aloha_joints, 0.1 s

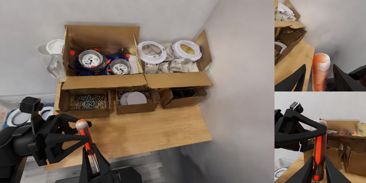R joints 17 21 47 -133 12 -34 12, 275 -75 135, 95 26 17, 26 -97 3, 22. L joints 13 -2 -22 113 77 -15 -65, 314 -69 173, 5 -100 4, -80 -1 60, 51. Camera 237 -144 503, 47 -19 -86, -14 -98 14
[0.218, -0.041, -0.385, 1.971, 1.340, -0.267, -1.127, 0.51, 0.288, 0.360, 0.819, -2.326, 0.215, -0.588, 0.208, 0.22]

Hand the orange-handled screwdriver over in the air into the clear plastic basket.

[0.218, -0.040, -0.386, 1.971, 1.340, -0.267, -1.127, 0.11, 0.288, 0.360, 0.819, -2.326, 0.215, -0.588, 0.208, 0.00]
